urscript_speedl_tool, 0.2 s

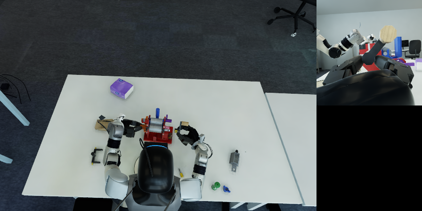R 129 922 460, -94 -33 9, 7 8 99, 19, tips -14 71 128, -14 99 126, -50 43 60. L -64 916 480, 99 1 -13, 9 68 73, 21, tips 6 67 124, 8 96 129, 45 40 55. Camera 1053, 2 83 56, 100 -3 0

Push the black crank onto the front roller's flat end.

speedl(in_tool([-0.002, 0.000, -0.004, 0.00, -0.01, 0.01]), a=5) # right
rq_move(254) # right
set_thumb([0.000, 0.000, 0.000]) # right
set_index([0.000, 0.000, 0.000]) # right
set_middle([0.000, 0.000, 0.000]) # right
speedl(in_tool([0.000, 0.000, 0.000, 0.00, 0.00, 0.00]), a=5) # left
rq_move(255) # left
set_thumb([0.000, 0.000, 0.000]) # left
set_index([0.000, 0.000, 0.000]) # left
set_middle([0.000, 0.000, 0.000]) # left
